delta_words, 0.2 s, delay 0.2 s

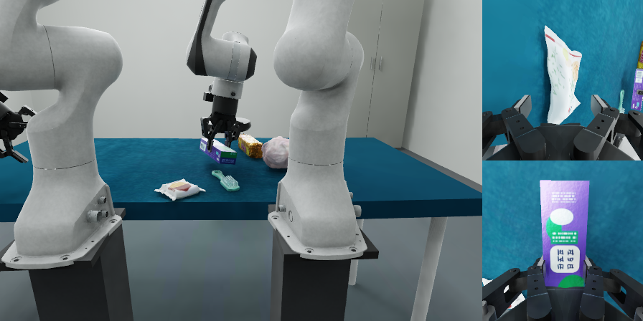R -69 260 965, -17 98 -7, 89 18 41, 43. L -550 231 841, 56 77 30, 70 -64 33, 80. Camera 339, 0 30 95, 100 0 0

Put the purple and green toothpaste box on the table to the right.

R right 3 up 14 near 12 tipnear 1 tipleft 1 close 40 L right 0 tipaway 0 close 1
